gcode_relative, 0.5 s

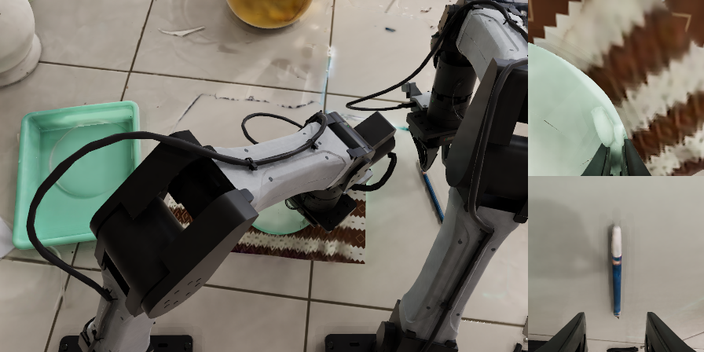R 312 -304 60, -43 -9 -90, 21 -98 -1, 38. L 228 -91 27, -1 1 -100, -74 -67 0, 8. Camera 3 1 718, 39 -1 -92, -1 -100 1

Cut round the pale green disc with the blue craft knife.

T1 G91 G1 X0.3 Y-0.3 Z0.1
T2 G91 G1 X0.7 Y0.5 Z3.5 A-0.1 B-0.4 C-0.7 S25.6
